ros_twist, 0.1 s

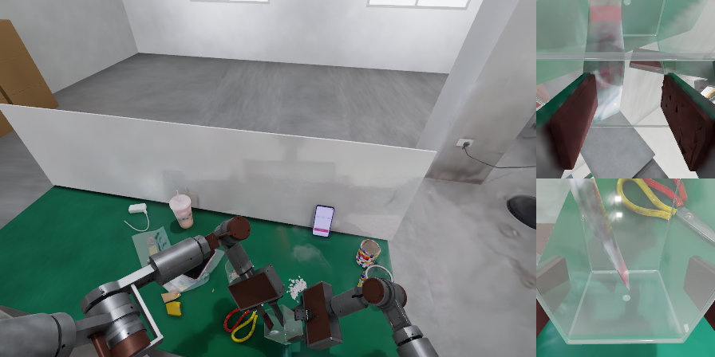R 347 -74 102, 0 63 -78, 100 1 1, 70. L 344 -23 141, -58 -51 -63, 0 -78 63, 39. Base. Camera 59 -2 950, 75 0 -66, 0 -100 0

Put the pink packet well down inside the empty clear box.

right_twist: {linear: {x: 0.000, y: 0.000, z: 0.000}, angular: {x: 0.00, y: 0.00, z: 0.00}}
right_gripper: {position: 0.029}
left_twist: {linear: {x: 0.000, y: 0.039, z: 0.049}, angular: {x: 0.00, y: 0.00, z: 0.00}}
left_gripper: {position: 0.037}
cmd_vel: {linear: {x: 0.000, y: 0.000}, angular: {z: 0.00}}
